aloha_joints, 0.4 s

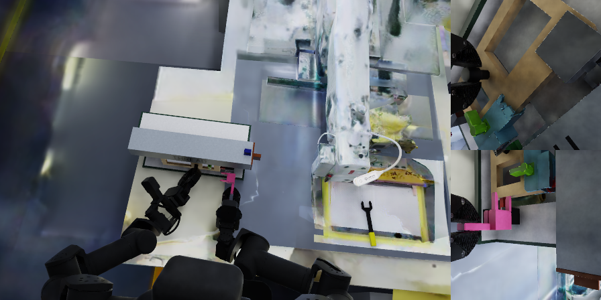R joints -24 -29 79 -99 -54 -6 -70, 432 -46 99, 87 -4 -50, -4 -100 1, 10. L joints -16 37 -63 -87 89 -24 7, 497 99 85, 86 -39 -34, -3 -70 72, 20. Camera 62 -41 1441, 37 2 -93, 9 -100 1
[-0.287, 0.654, -1.108, -1.518, 1.561, -0.428, 0.131, 0.19, -0.421, -0.500, 1.375, -1.723, -0.939, -0.096, -1.218, 0.09]

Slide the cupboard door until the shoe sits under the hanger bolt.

[-0.292, 0.629, -1.116, -1.509, 1.549, -0.430, 0.146, 0.00, -0.421, -0.500, 1.375, -1.723, -0.939, -0.096, -1.218, 0.00]
